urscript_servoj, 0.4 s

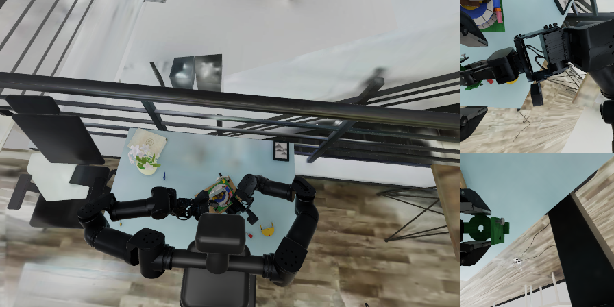R joints -64 -32 100 -95 50 -65 10, 158 -10 175, -63 43 -64, -39 54 75, 36. L joints -41 73 -69 -150 80 35 -1, 194 24 307, 1 -83 -56, -90 -25 36, 80. Camera 72 -22 1427, 37 1 -93, 8 -100 2
servoj([-1.1095, -0.5513, 1.7495, -1.6642, 0.8807, -1.1313, 0.1805]) # right
rq_move(168) # right
servoj([-0.7187, 1.2729, -1.2089, -2.6111, 1.3979, 0.6182, -0.0160]) # left
rq_move(63) # left

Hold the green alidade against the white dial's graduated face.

servoj([-1.0036, -0.8643, 1.6988, -1.8498, 0.5521, -0.8751, 0.1712]) # right
rq_move(255) # right
servoj([-0.7163, 1.2705, -1.2091, -2.6110, 1.3993, 0.6184, -0.0148]) # left
rq_move(60) # left
